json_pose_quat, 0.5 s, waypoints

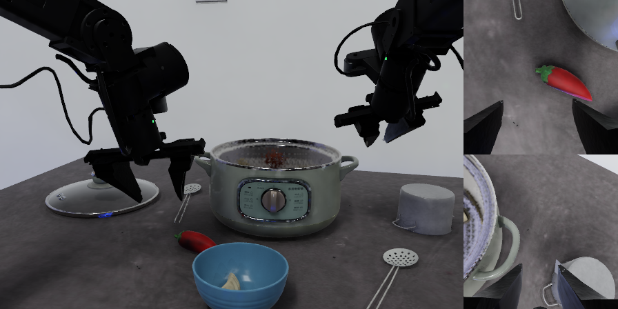R 524 -176 162, 65 12 -75, 38 -91 18, 32. L 316 139 102, 37 -8 -93, 11 -99 13, 63. Camera -201 -127 306, 93 27 -24, 28 -96 0
{"right": {"position": [0.524, -0.176, 0.162], "rotation": [0.017, 0.912, 0.214, 0.350], "gripper": 0.032}, "left": {"position": [0.316, 0.139, 0.102], "rotation": [0.053, 0.979, 0.066, 0.184], "gripper": 0.063}}

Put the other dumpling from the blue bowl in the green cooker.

{"right": {"position": [0.498, -0.275, 0.091], "rotation": [-0.011, 0.928, 0.027, 0.371], "gripper": 0.033}, "left": {"position": [0.201, -0.004, 0.104], "rotation": [-0.005, 0.991, -0.013, 0.136], "gripper": 0.064}}
